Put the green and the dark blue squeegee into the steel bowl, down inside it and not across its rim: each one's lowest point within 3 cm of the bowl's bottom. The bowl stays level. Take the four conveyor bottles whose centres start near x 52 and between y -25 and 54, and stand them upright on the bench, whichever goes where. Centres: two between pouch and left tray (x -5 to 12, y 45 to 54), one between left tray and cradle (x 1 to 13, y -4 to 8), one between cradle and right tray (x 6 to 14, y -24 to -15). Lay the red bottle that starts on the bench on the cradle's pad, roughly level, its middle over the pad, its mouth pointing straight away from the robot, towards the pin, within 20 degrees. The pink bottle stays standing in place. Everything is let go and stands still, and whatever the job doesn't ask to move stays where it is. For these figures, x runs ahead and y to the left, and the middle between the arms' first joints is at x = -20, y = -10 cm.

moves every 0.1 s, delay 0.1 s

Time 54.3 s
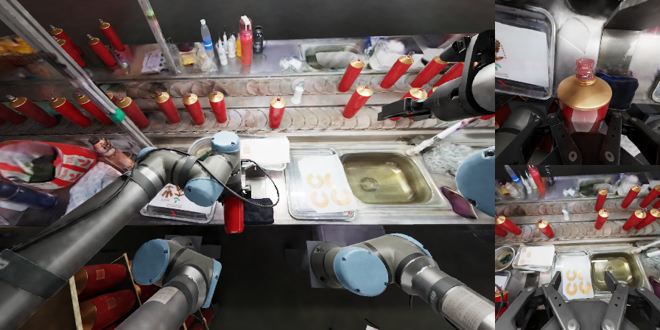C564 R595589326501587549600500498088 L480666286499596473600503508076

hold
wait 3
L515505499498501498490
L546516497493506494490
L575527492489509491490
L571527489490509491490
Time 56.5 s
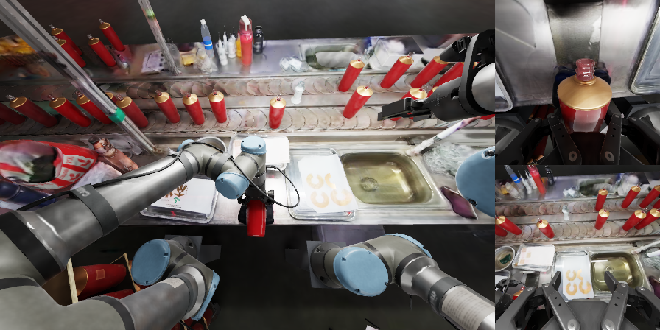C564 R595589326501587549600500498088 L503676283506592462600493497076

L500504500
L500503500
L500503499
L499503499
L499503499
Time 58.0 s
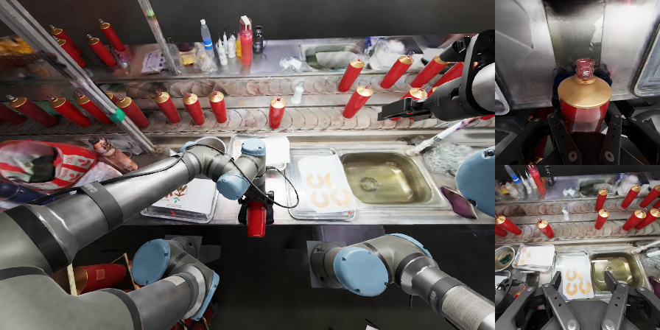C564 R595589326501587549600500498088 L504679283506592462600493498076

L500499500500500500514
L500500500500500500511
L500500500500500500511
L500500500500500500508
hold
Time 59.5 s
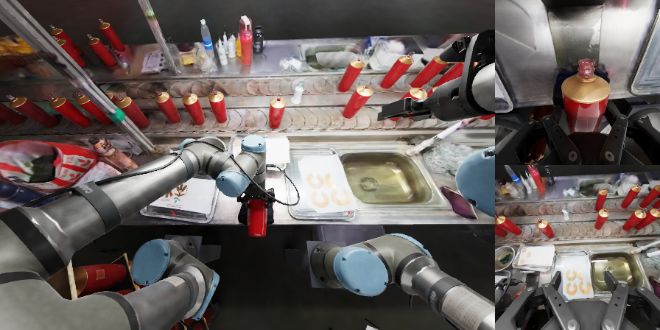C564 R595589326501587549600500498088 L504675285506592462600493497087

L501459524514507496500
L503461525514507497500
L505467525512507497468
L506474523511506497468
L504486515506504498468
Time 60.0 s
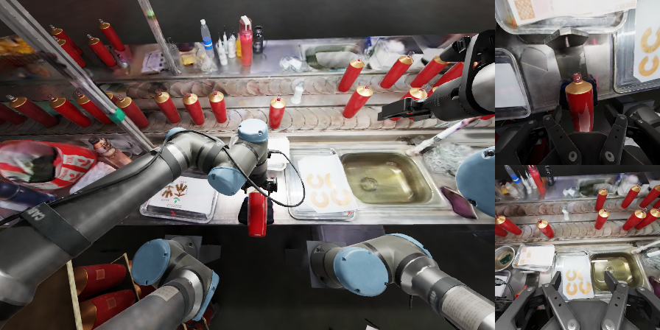C564 R595589326501587549600500498088 L505659295508598480598489485079

L502494506503502499483
hold
hold
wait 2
L505497513502501499500
L517490546508504495500
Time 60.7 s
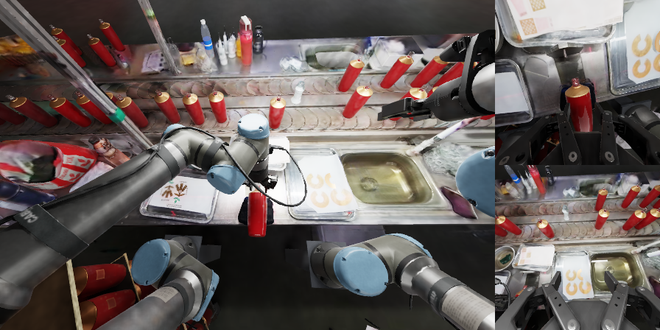C564 R595589326501587549600500498088 L506656298509598484598488482054

L532481593516509491500
L542473635524513488500
L529481597517510492500
L527478609520511492500
L527474628525513493500
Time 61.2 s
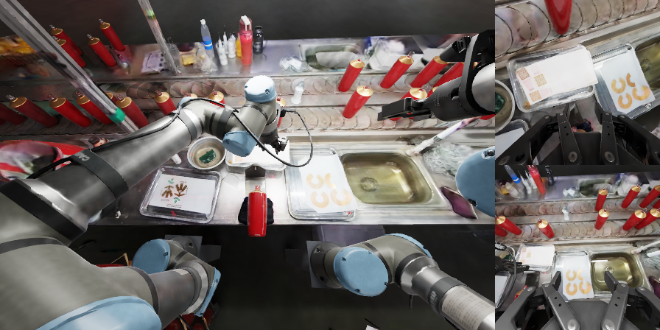C564 R595589326501587549600500498088 L519647339521598507592483465054

L523477614522510494500
L515480604522509496500
L509480602522509497500
L509476620527511498500
L503487574517507500500
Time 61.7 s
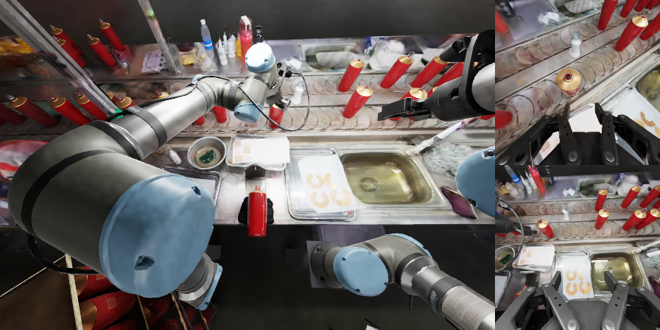C564 R595589326501587549600500498088 L528636392532586538583494444054

L500495533508503500500
L498500509
hold
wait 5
L504509504
L511525513
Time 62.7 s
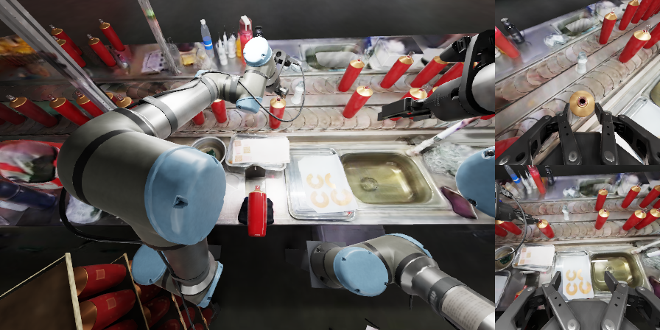C564 R595589326501587549600500498088 L528634406534582546580500440054

L515531516
L511519511
L504505503
hold
hold
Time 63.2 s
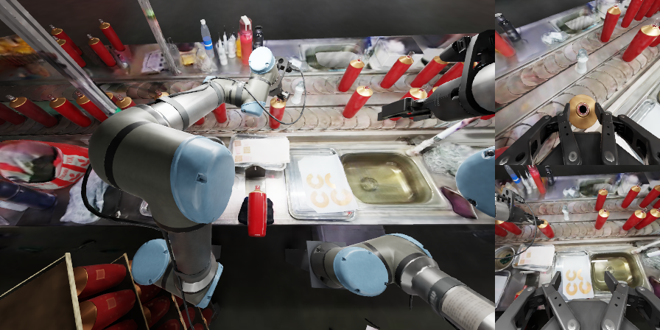C564 R595589326501587549600500498088 L532643410534582546580500440054

hold
L501499500500500500460
L501499500500500500460
L501499500500500500460
L500500500500500500460
L500500500500500500474
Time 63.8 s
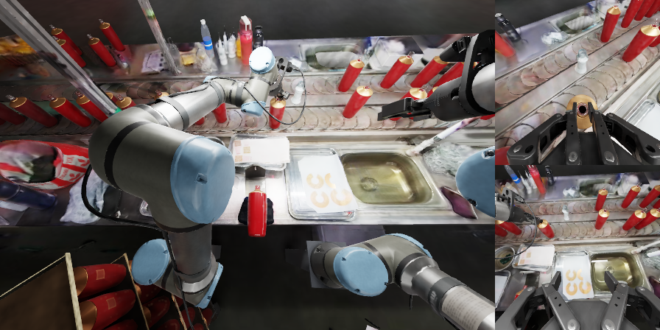C564 R595589326501587549600500498088 L532642410534582546580500440024

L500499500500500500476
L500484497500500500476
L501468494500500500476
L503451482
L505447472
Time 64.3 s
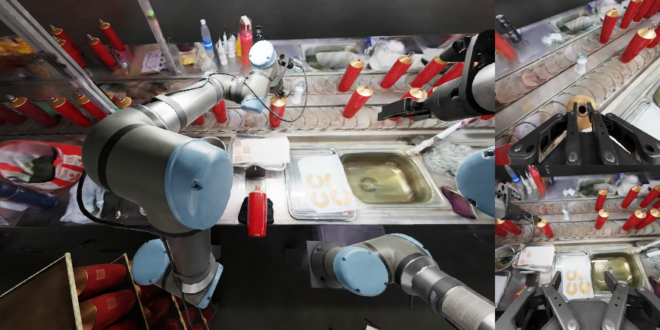C564 R595589326501587549600500498088 L532636409534582546580500441020

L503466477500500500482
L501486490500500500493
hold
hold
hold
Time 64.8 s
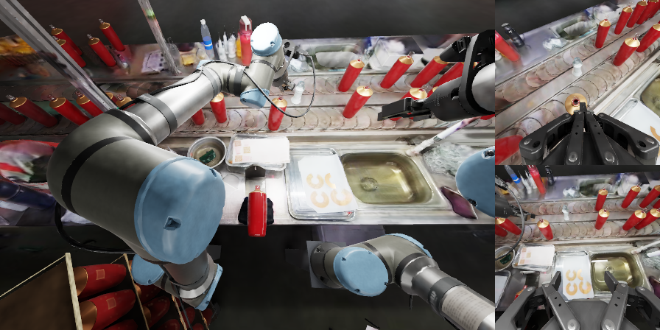C564 R595589326501587549600500498088 L533625402534582546580500440000

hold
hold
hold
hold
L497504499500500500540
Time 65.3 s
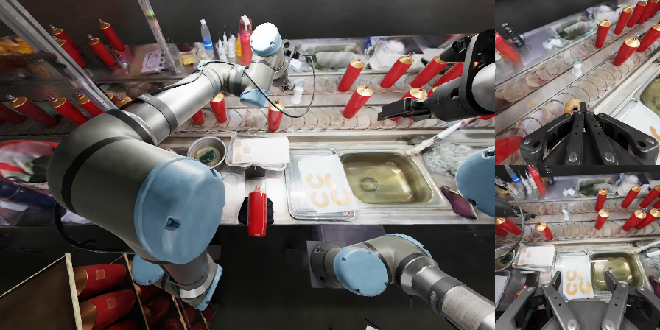C564 R595589326501587549600500498088 L533625402534582546580500440000

L495507499500500500540
L494508498500500500540
L495506499500500500540
L495505498500500500531
L495505499500500500520
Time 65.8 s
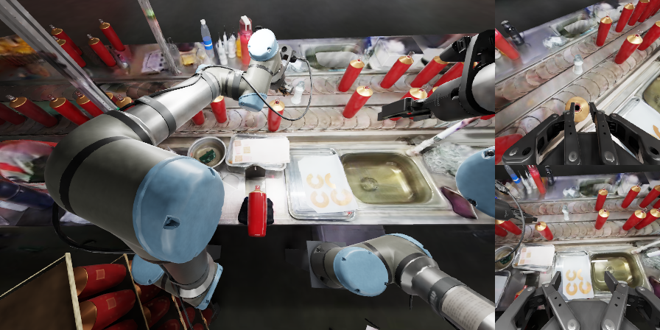C564 R595589326501587549600500498088 L531629402534582546580500441040

L496504499500500500508
L496503499
L497503499
L497503499
L497502499
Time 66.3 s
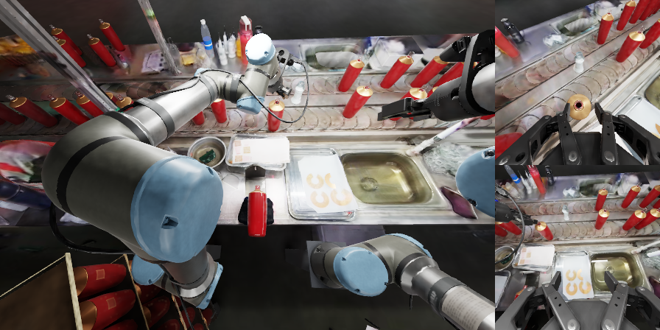C564 R595589326501587549600500498088 L529631401534582546580500441054

L497502499
L498501499
L498502500
L498502499
L498501499
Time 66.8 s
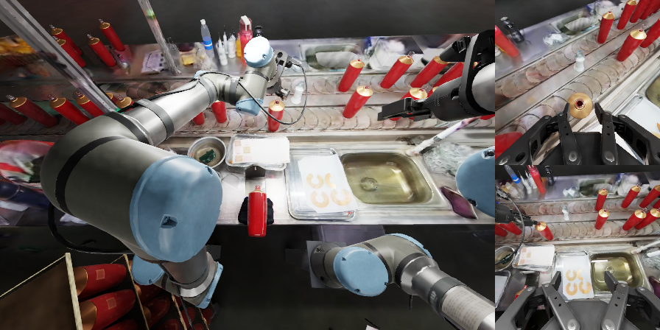C564 R595589326501587549600500498088 L528633401534582546580500441054

L499501499
L499500500
L498501500
L498501500
L498501499
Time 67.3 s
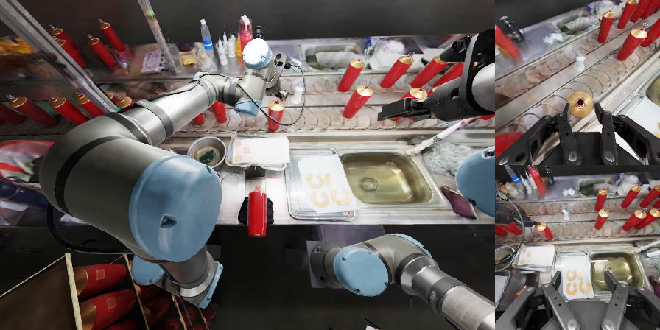C564 R595589326501587549600500498088 L527634401534582546580500441054

L499500499
L499501499
L499501500
L498501500
hold
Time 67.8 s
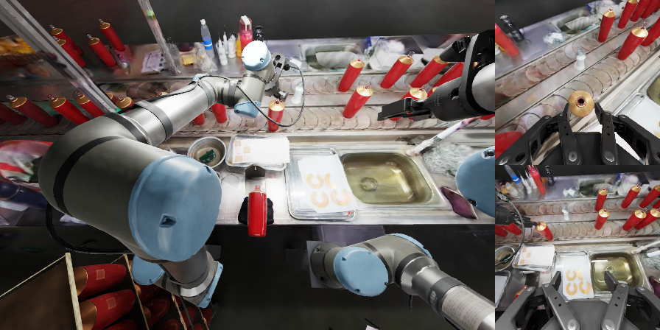C564 R595589326501587549600500498088 L527634401534582546580500441054

hold
hold
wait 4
L504508505
L511524514
L514531518
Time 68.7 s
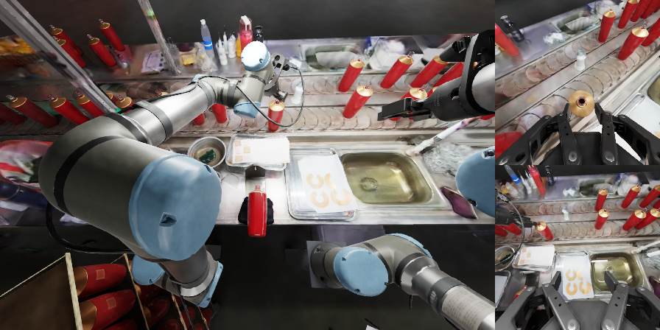C564 R595589326501587549600500498088 L527636402534582546580500441054

L510522511
L504507503
hold
hold
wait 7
L500500500500500500460
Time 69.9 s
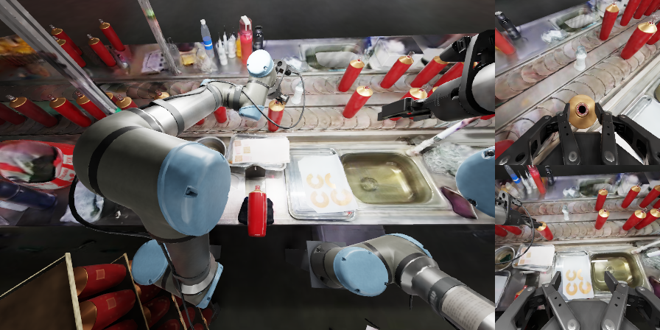C564 R595589326501587549600500498088 L530642405534582546580500441054

L500500500500500500460
L500500500500500500460
L500500500500500500460
L500500500500500500474
L500500500500500500476
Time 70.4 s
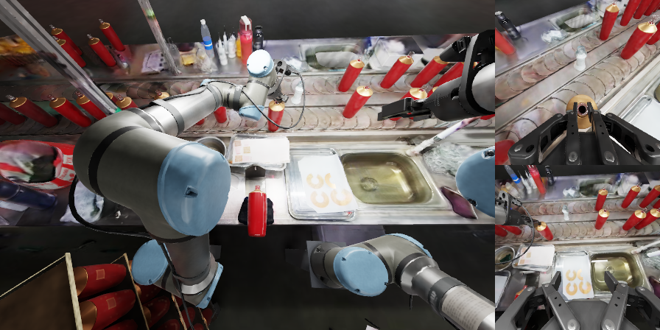C564 R595589326501587549600500498088 L530642405534582546580500441023

L500500500500500500476
L500500500500500500476
L501485499
L502471497
L506453491
L509446486
L507462489
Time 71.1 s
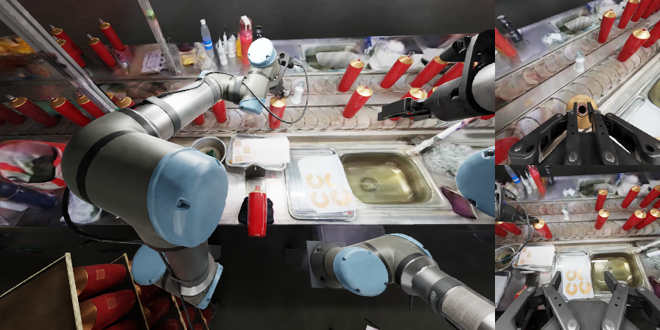C564 R595589326501587549600500498088 L531633403534583545580500441023

L503481496
L500497500
L500497500
L500498500
L500498500
L500498500
L500498500
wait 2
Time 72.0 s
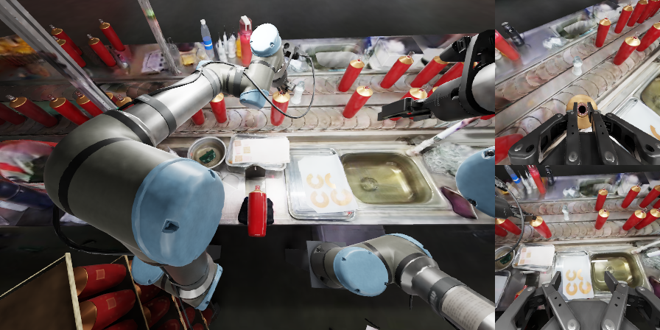C564 R595589326501587549600500498088 L533626401534582546580500441023

hold
L500497494
L500491475500502500490
L499483449500504500490
L497477423499506500490
L494476404498508500490
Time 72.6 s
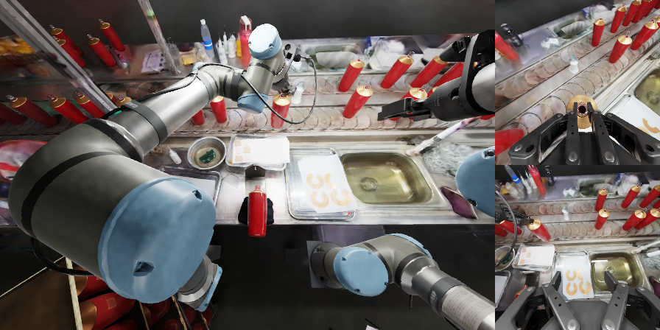C564 R595589326501587549600500498088 L532621390535582545579500438023

L491481391498509500490
L487489385498509500490
L483497387498508500490
L481504396498508500490
L481510410499507499490
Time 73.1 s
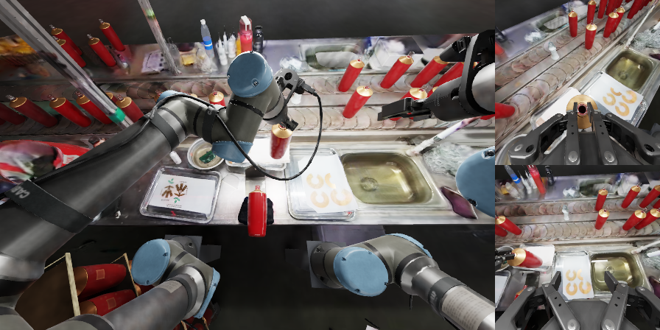C564 R595589326501587549600500498088 L527615341541583538570498429023

L485512431499505499490
L490509457499503500490
L496504481
L499502495
L500502500
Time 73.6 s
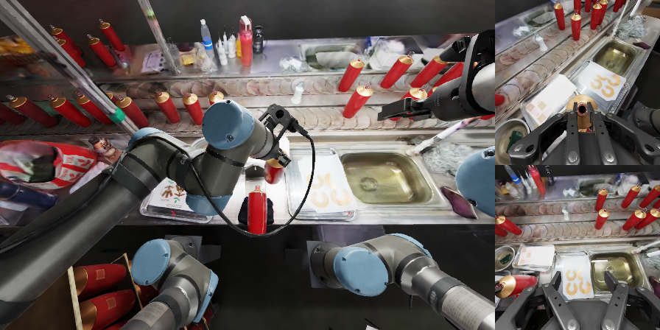C564 R595589326501587549600500498088 L522618317543583534566497425023

L500502500
L500502500
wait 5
L503508499
L509527498500502500490
L516550494499504500490
L518564489499506500490
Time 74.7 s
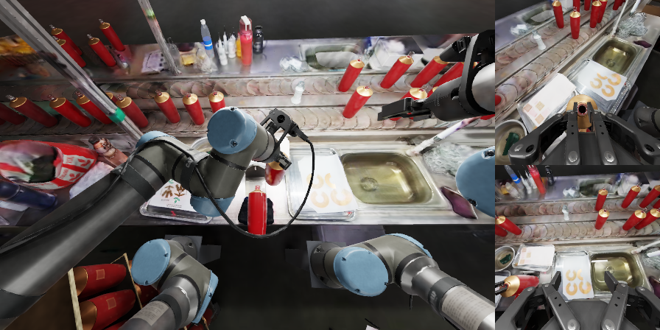C564 R595589326501587549600500498088 L523624317543584533565497424023

L516561485499506499490
L510544488500504499490
L504520494
L501504498
hold
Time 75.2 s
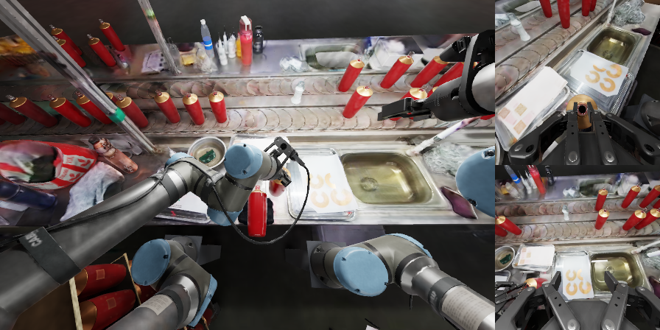C564 R595589326501587549600500498088 L528644313546584530560496420023

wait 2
L500500500
L500501500
L501503500
L501503500
L500504500
L500502501
L500502501
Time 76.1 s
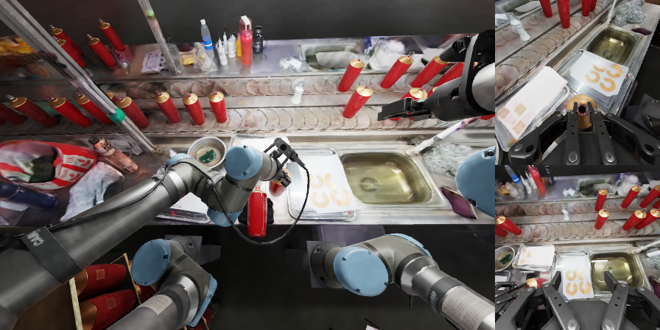C564 R595589326501587549600500498088 L528645312546584530560496420023

L500501501
L500501501
hold
L500502501
hold
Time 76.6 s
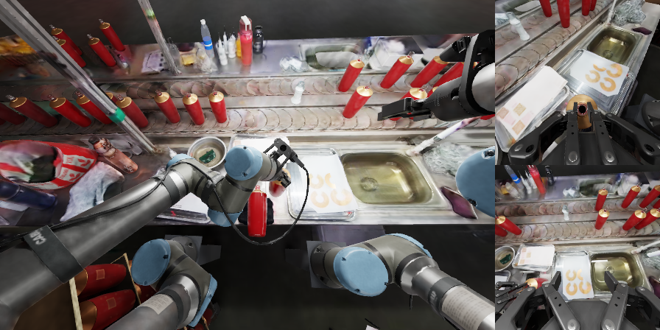C564 R595589326501587549600500498088 L528646312546584530560496420023

L500502501
L500502500
L500502500
L500503500
L500500500
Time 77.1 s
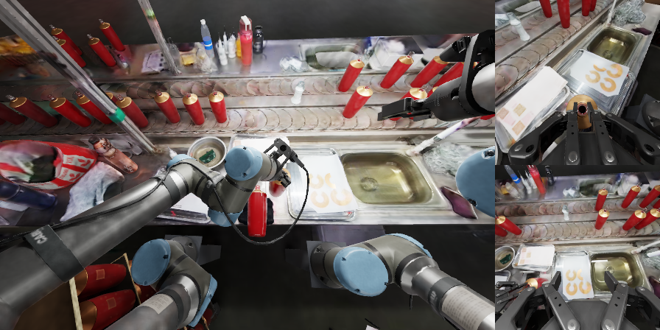C564 R595589326501587549600500498088 L529646313546583530560496420023

hold
L499499500
hold
L500499500500500500531
L501499500501500500531
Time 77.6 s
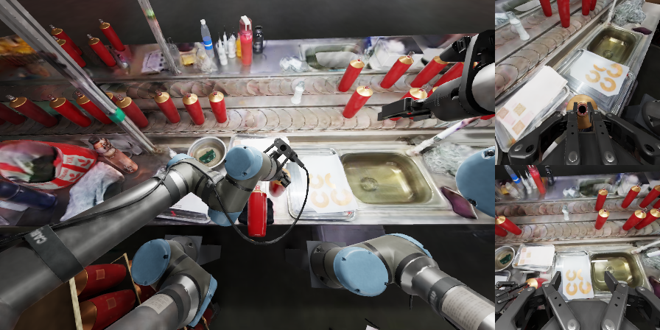C564 R595589326501587549600500498088 L528646312546584530560496420023

L500491501501500500531
L499484501500500500525
L494476503500500500513
L491474505
L492482504
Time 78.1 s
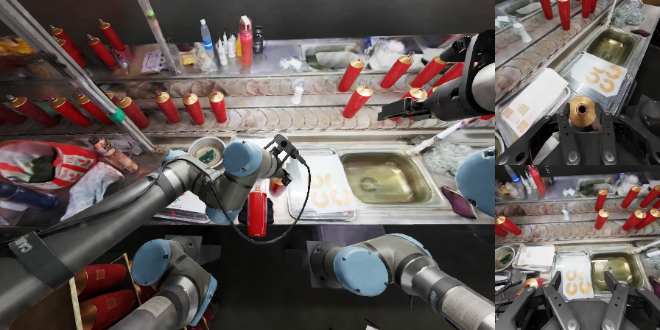C564 R595589326501587549600500498088 L527640313546584530560496420054

L497493502
hold
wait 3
L496499516500496500500
L484493559500486500500
L460487618500472501500
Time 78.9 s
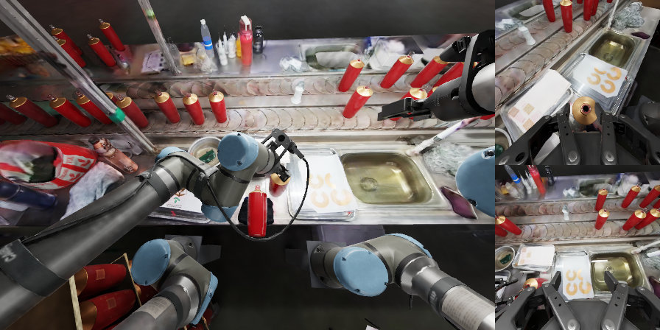C564 R595589326501587549600500498088 L525637317545583532562496422054

L466490595500477501500
L444491617501471501500
L413494639502463501500
L421494624502467501500
L406500612501468501500
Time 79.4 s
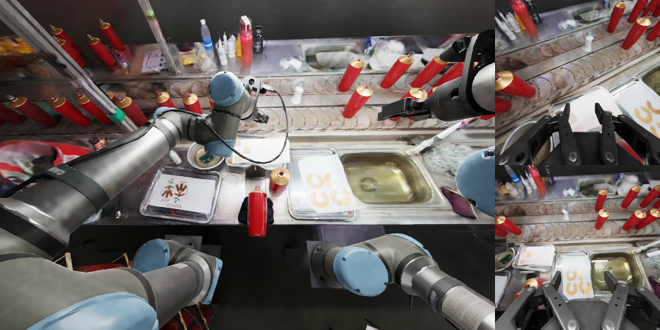C564 R595589326501587549600500498088 L499632373524583550592498460054

L390503607502467501500
L401503594502472501500
L418505563501478501500
L445504539501486501500
L452503533501488500500
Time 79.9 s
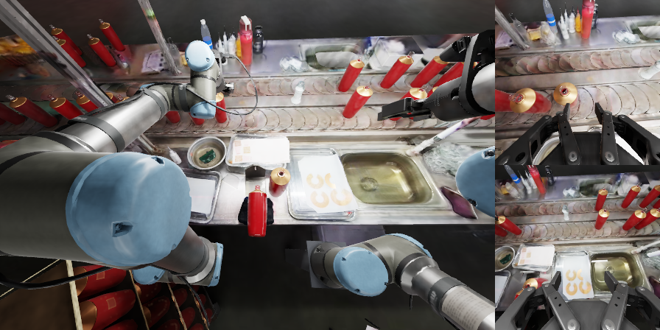C564 R595589326501587549600500498088 L460634411500582557600500499054

L489501507
hold
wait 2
L500507506
L500524518
L500532522
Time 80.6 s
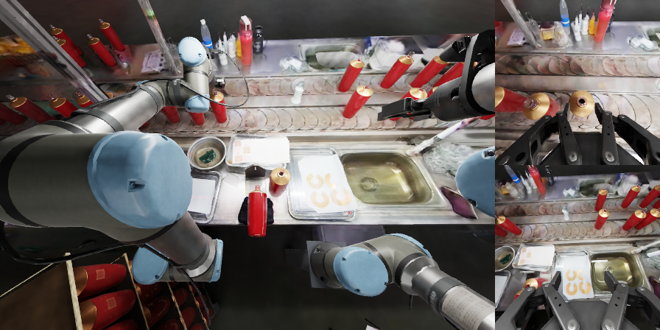C564 R595589326501587549600500498088 L452636417497582557600500506054

L500522515
L500507504
hold
hold
hold
L500501500500500500460
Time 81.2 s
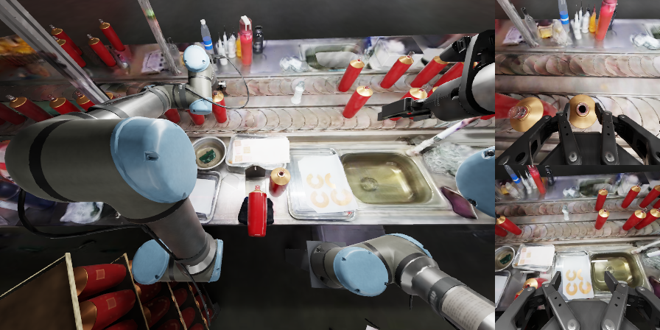C564 R595589326501587549600500498088 L452642422497582557600500506054

L500501500500500500460
L500501500500500500460
L500500500499500500460
L500500500500500500474
L500500500500500500476
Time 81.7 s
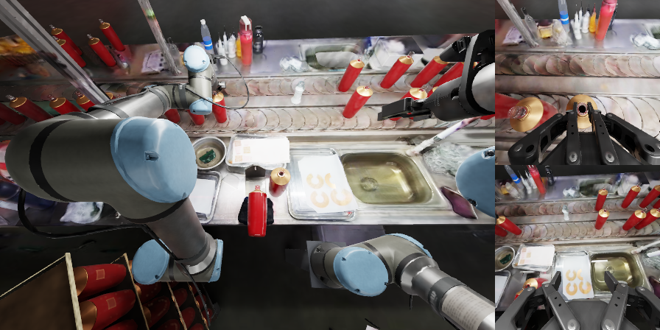C564 R595589326501587549600500498088 L452642422497582557600500506023

L500500501500500500476
L500500500499500500476
L500490497
L500480493
L500470483
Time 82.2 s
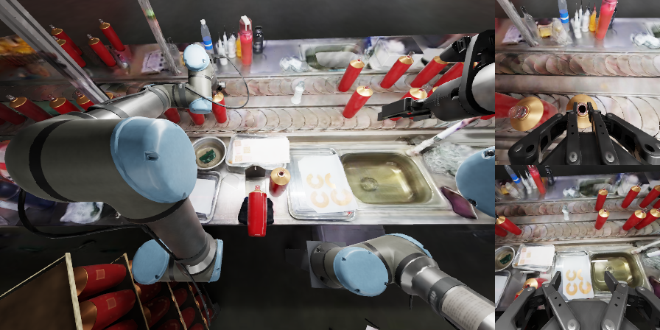C564 R595589326501587549600500498088 L452642421497583556600500506023

L500467476
L499478481
L499489492
L499497500
L500498500
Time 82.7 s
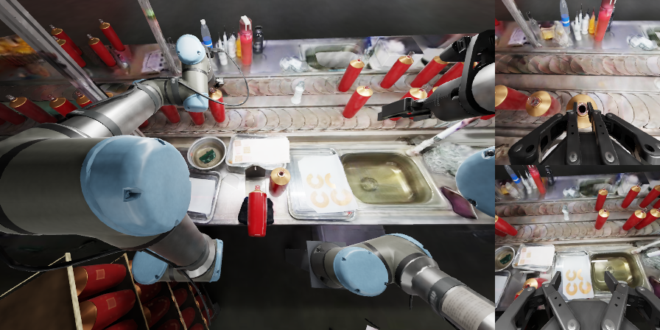C564 R595589326501587549600500498088 L452633414497582557600500506023

L500498500
L500498500
L500498500
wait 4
L506497492500499500490
L521489467499498500490
L540481432498497500490
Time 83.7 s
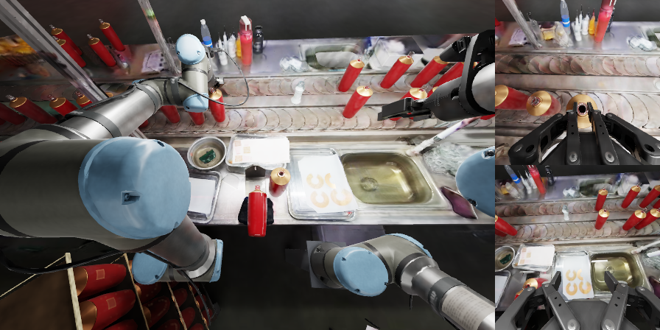C564 R595589326501587549600500498088 L453632413497582557600500506023

L552477398497496500490
L551479377497495500490
L542486365498495500490
L529494367499496500490
L516503381500496501490
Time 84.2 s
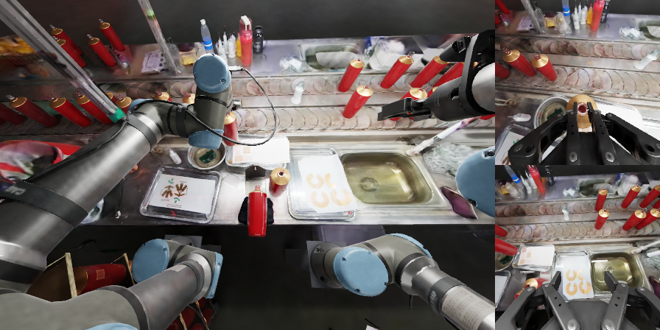C564 R595589326501587549600500498088 L473624363493584553599500513023

L506507407500497501490
L500507441
L499503474
L500501494
hold
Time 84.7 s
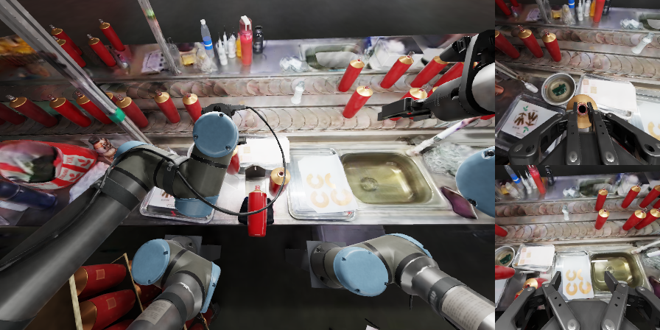C564 R595589326501587549600500498088 L476625332491584553599500516023

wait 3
L501512485500499500490
L500536451499498500490
L497560422
L494556428499498500490
L496530463
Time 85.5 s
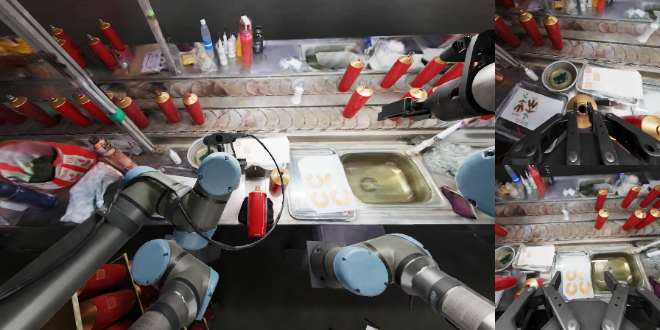C564 R595589326501587549600500498088 L475639314490585552598501518023

L498507491
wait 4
L500502500
L500503500
L500503500
L500503499
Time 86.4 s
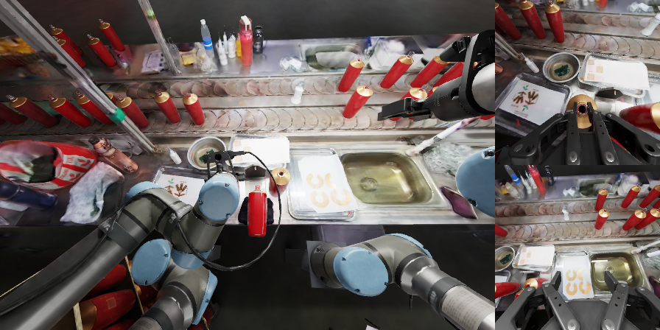C564 R595589326501587549600500498088 L475644308489585552598501519023

L500503499
L500503500
L501502500
L500502500
L500502500
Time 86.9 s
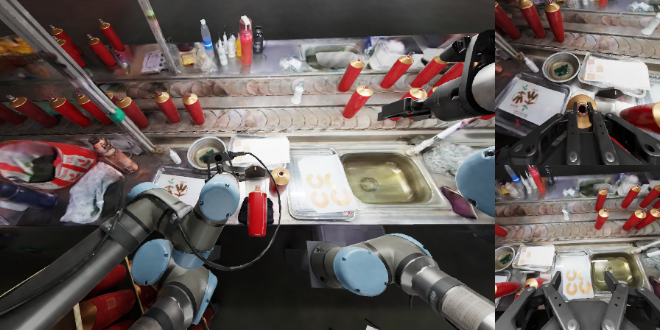C564 R595589326501587549600500498088 L475645308489585552598500519023

L500502500
hold
L500502499
L500502500
L500502500
